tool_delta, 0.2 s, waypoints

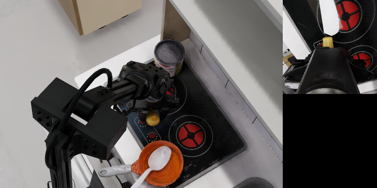R 22 839 350, -1 100 -1, 99 1 12, 26. Camera 873, 0 91 42, 100 0 0

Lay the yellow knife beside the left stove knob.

R505490492500500485474
